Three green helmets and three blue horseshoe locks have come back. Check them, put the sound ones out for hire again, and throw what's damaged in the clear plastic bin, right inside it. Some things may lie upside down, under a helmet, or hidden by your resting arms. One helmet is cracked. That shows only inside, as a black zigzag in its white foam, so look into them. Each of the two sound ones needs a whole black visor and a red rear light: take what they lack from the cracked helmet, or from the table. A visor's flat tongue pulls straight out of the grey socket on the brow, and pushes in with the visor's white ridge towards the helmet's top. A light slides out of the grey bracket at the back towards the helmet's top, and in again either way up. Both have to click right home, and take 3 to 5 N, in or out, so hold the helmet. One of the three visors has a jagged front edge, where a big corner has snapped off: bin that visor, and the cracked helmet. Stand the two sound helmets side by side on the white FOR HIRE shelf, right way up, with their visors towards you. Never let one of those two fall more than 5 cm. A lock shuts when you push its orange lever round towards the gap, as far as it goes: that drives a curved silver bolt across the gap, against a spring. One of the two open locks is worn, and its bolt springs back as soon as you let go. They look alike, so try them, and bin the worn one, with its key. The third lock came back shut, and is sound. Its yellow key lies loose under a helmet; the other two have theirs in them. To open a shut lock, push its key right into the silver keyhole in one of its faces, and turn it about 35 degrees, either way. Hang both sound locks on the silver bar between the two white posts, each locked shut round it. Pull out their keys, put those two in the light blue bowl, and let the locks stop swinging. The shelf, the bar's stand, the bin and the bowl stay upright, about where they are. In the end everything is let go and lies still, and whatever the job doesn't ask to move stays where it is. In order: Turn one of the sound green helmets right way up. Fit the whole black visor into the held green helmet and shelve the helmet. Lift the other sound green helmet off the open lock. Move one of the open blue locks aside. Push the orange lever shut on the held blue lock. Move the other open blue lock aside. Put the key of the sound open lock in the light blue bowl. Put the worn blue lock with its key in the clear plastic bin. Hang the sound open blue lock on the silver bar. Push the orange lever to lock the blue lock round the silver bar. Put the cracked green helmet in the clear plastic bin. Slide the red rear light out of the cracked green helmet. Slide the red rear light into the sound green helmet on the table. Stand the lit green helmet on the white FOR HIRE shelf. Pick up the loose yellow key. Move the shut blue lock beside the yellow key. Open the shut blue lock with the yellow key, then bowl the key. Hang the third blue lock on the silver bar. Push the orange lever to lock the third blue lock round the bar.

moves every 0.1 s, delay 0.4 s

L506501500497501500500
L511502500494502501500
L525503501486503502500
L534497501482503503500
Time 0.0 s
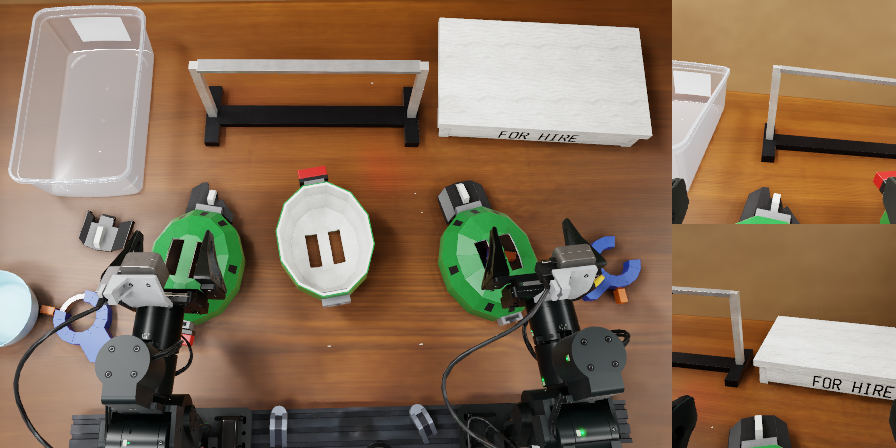C573 R565679304490506599599497510093 L448678302504508600599486497094

L540491502478502505500
L539492504476499505500
L542492506475498505500
L546491507475499503500
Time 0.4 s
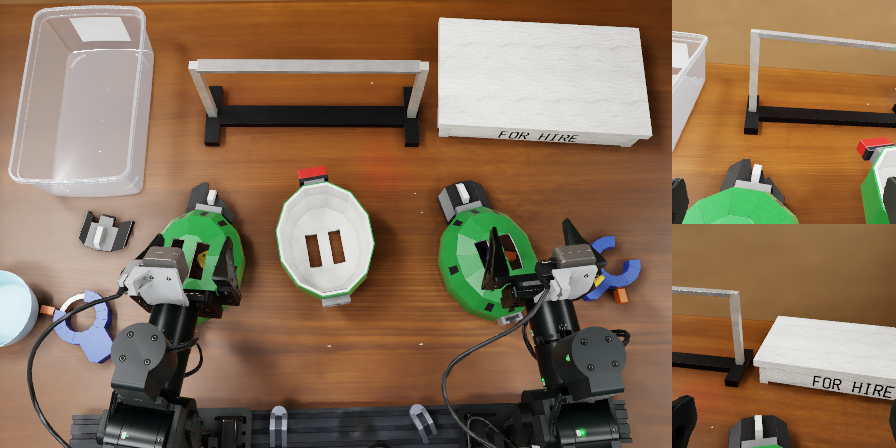C573 R565679304490506599599497510093 L453684302510519598599487492094

L551490508475500502460
L556491507474502500460
L561493506473503499460
L565494504472505497476
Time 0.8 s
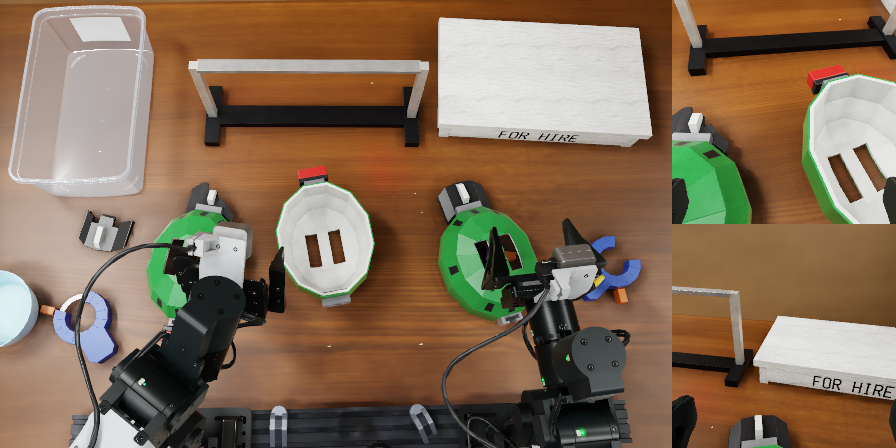C573 R565679304490506599599497510093 L473688300516558580598495483094

L568496503471506497489
L569498501470508497500
L562504500473507497500
L554509499477506498500
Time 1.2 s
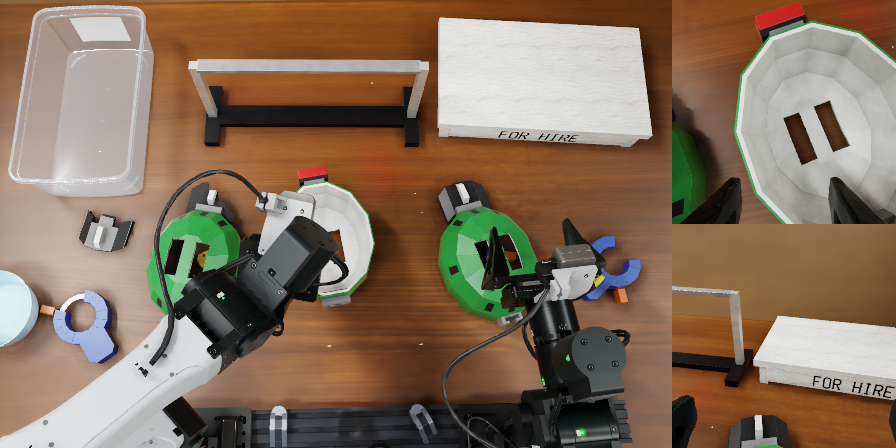C573 R565679304490506599599497510093 L489690301510584553598500481038

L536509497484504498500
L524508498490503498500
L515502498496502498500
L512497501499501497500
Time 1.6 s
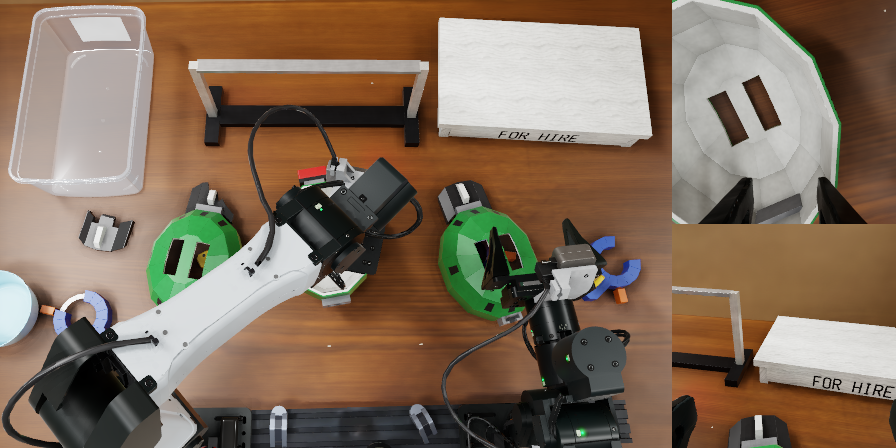C573 R565679304490506599599497510093 L506693303508597521597497476032

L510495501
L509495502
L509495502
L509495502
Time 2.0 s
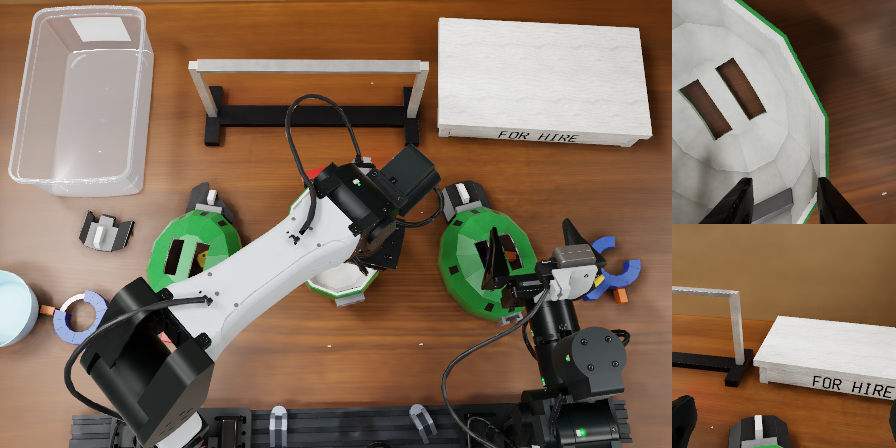C573 R565679304490506599599497510093 L511697302507599510597496475032

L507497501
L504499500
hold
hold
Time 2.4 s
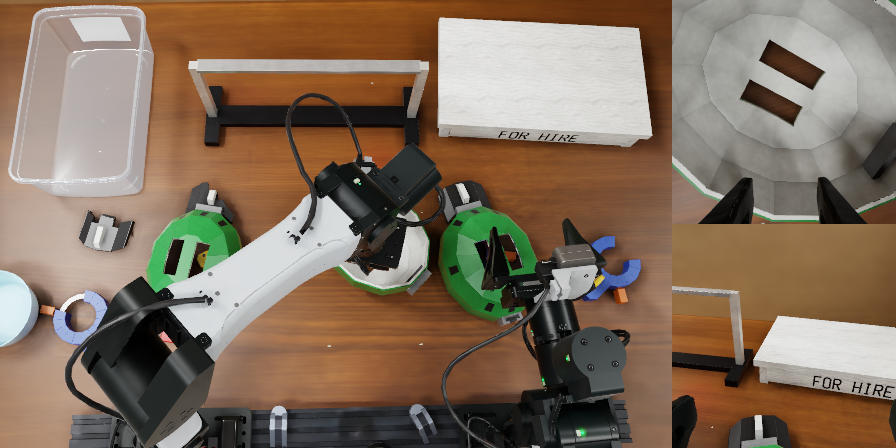C573 R565679304490506599599497510093 L512696302508599510597495475032

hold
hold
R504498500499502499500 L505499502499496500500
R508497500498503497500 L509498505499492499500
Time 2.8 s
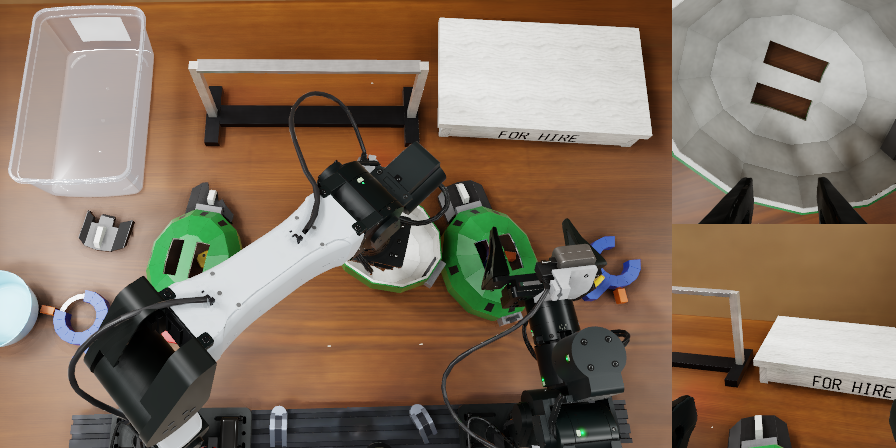C573 R565679304490506599599497510093 L514696302509599510596494474032

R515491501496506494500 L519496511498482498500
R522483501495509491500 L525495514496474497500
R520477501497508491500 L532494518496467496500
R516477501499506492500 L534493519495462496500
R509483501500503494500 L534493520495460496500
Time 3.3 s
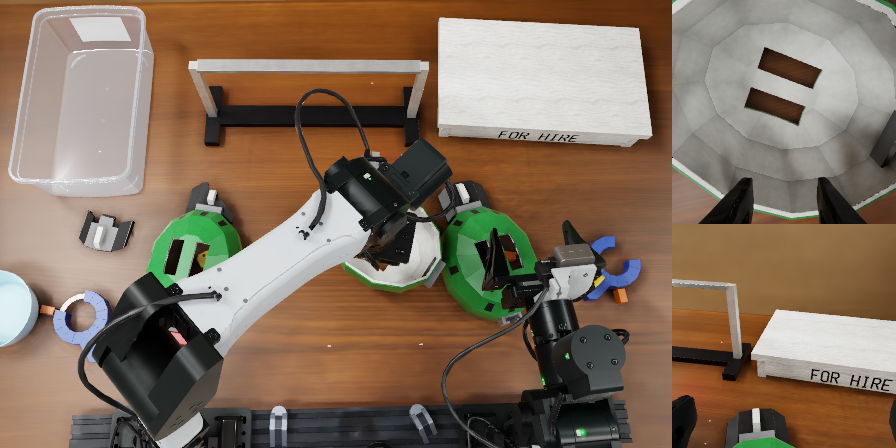C573 R567681304492510599600497508093 L516695304509599510597493479032

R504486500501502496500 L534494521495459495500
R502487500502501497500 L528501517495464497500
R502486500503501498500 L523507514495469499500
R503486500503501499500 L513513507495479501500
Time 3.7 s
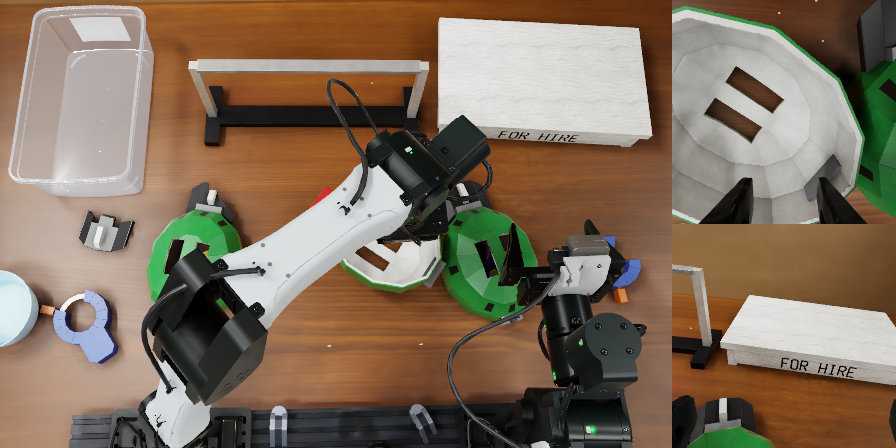C573 R572679304501516599600490501093 L525693308509599508599491504032

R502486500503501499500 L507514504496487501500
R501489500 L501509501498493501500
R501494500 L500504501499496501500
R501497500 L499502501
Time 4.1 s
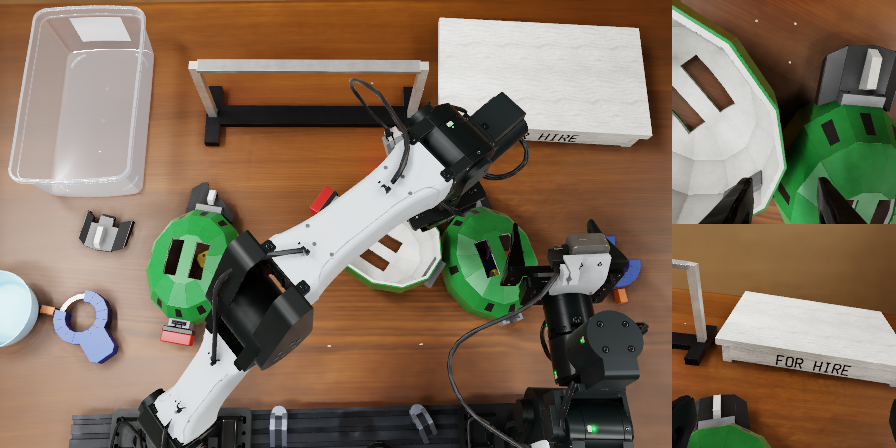C573 R573678304502518598599488500093 L537693314509599506590489542032

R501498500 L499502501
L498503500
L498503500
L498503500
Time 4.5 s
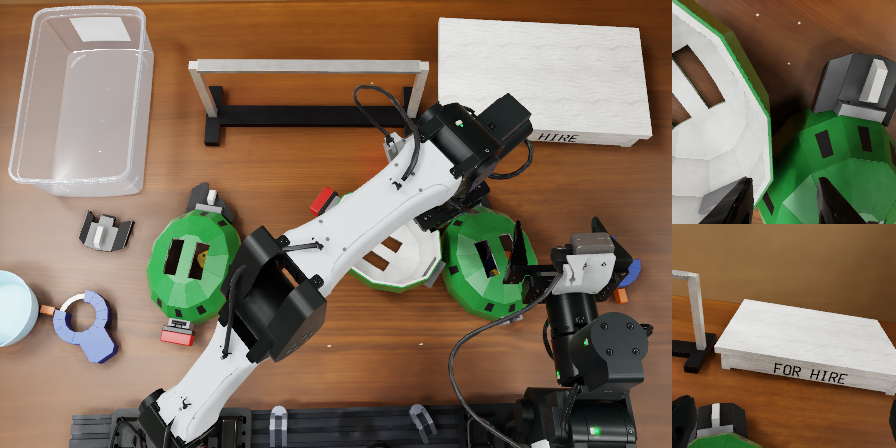C573 R573676304502516599599487500093 L538695315508600504586491549032

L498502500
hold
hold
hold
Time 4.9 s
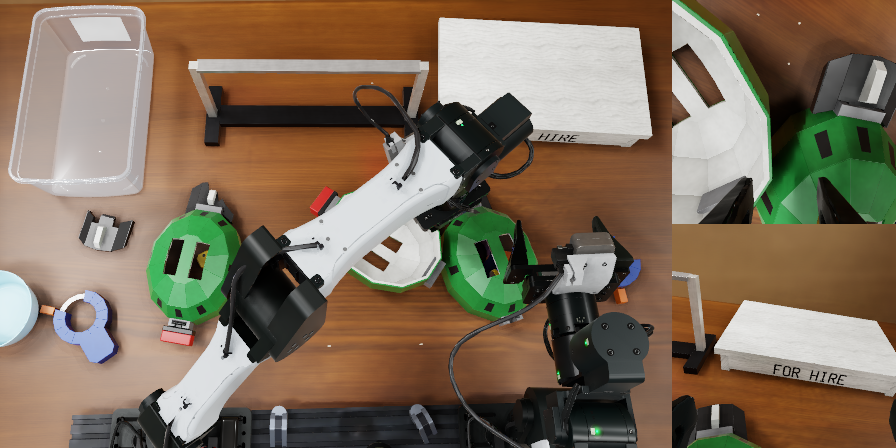C573 R573675304502515599599487500093 L538695315508600504586491550032

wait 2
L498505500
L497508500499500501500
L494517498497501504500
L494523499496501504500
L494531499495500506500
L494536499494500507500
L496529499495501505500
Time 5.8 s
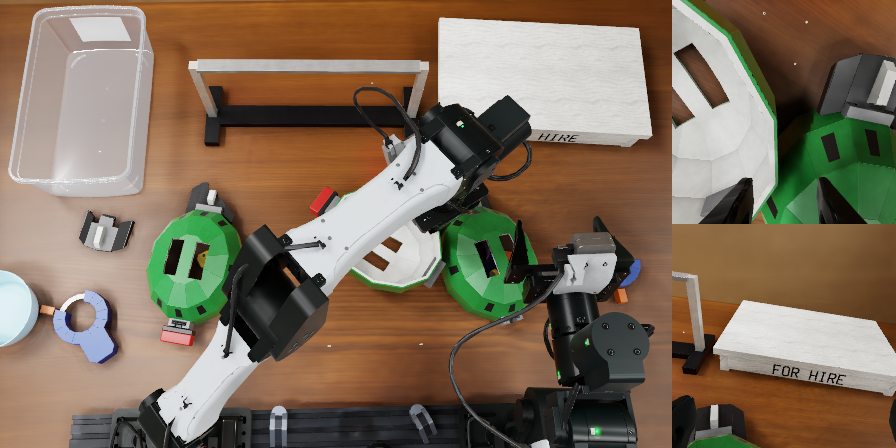C573 R573675304503515599599487499093 L537697314507600503586493550032

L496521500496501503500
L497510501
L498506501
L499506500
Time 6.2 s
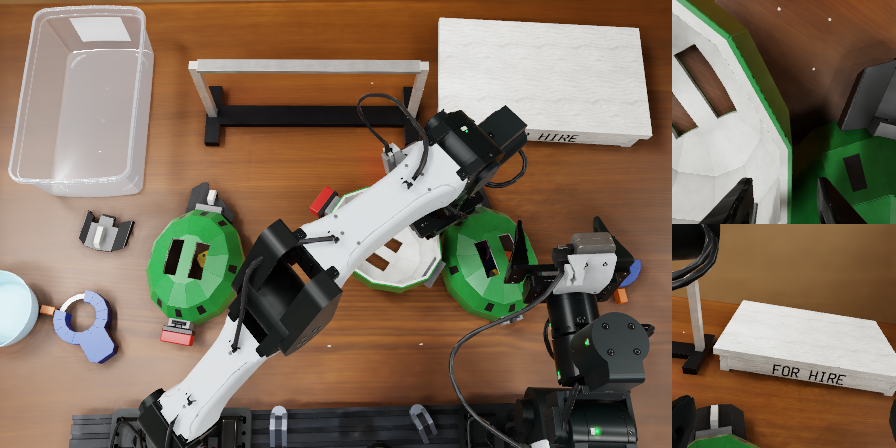C573 R573675304503515599599487499093 L536705314501600498586500551032

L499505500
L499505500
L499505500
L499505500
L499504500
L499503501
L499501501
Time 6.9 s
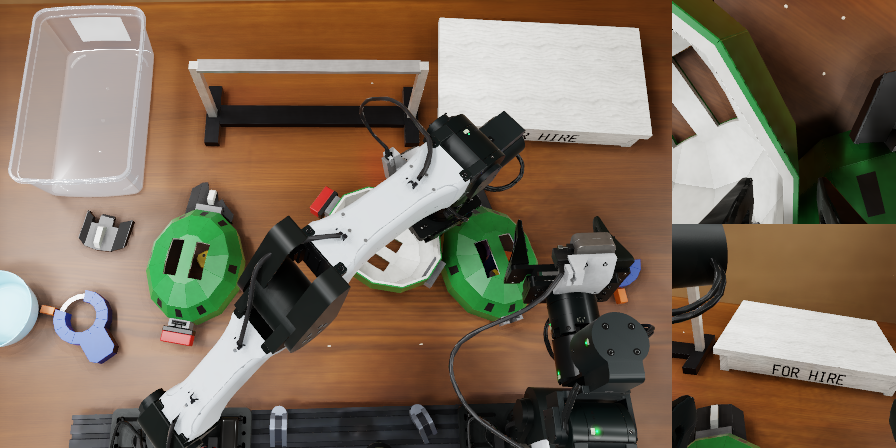C573 R573675304503515599599487499093 L536707313499600497587503550032

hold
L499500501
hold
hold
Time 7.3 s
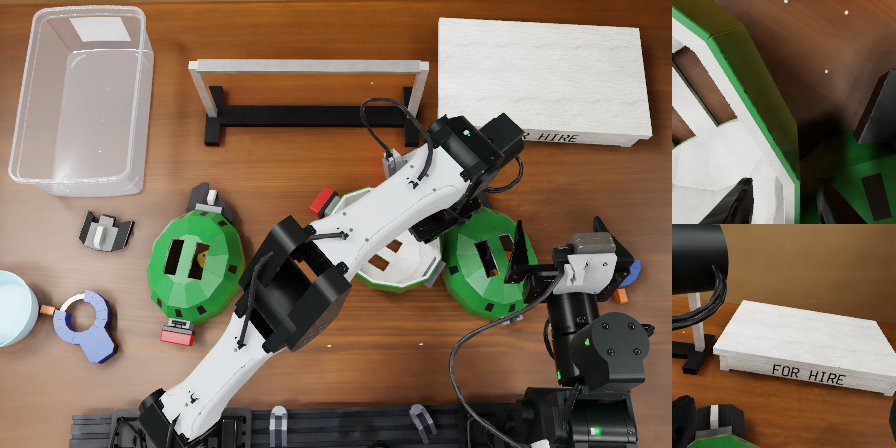C573 R573675304503515599599487499093 L536708313499600496587503549032

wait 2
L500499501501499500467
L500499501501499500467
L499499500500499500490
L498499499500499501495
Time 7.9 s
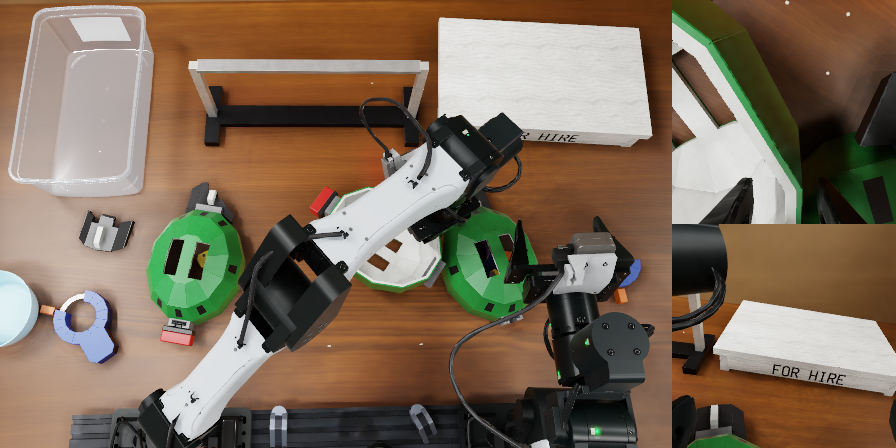C573 R573675304503515599599487499093 L536709313499600495587503549032

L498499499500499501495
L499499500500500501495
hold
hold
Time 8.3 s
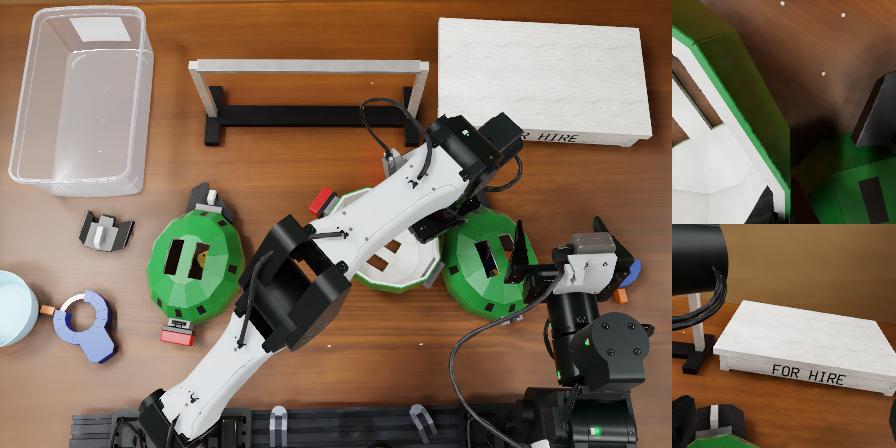C573 R573675304503515599599487499093 L536709313499600496587503549006

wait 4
R496497501497499503500 L501494501502500499495
R492495502494497506500 L501489502502500498495
R483488503488494513500 L500478501505500494495
R473483504484491520500 L499466500508500490495
R465477505482489526500 L491454495512501484495
R461475505481488529500 L487443491516502478495
R459475504479488531500 L481431487520503471495
R456474503479487532500 L477425483522505468495
